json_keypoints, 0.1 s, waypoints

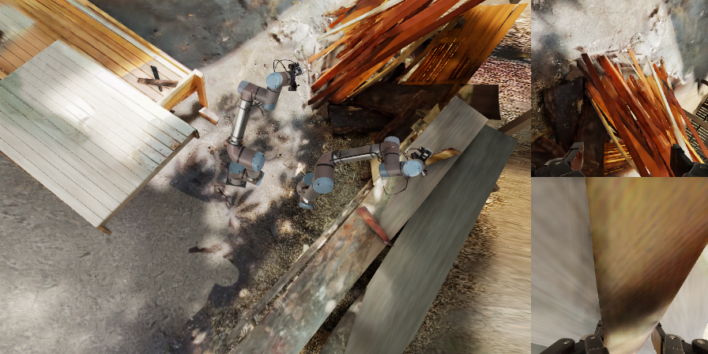R -4 -789 425, 50 -57 -65, 82 54 16, 48. L 372 -18 499, 69 -44 -58, 70 21 68, 87. Camera -804 84 1822, 37 -1 -93, 16 -98 8
{"right": {"points": [-64.1, -720.9, 503.1, -31.8, -808.0, 419.8, 24.5, -770.8, 430.8]}, "left": {"points": [289.7, 34.0, 568.8, 410.0, -7.3, 535.8, 334.9, -29.3, 462.9]}}

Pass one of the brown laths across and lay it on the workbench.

{"right": {"points": [-64.1, -721.1, 503.6, -43.0, -816.2, 418.8, 35.9, -764.0, 434.0]}, "left": {"points": [288.9, 33.0, 568.8, 409.9, -6.9, 536.2, 335.0, -29.2, 462.5]}}
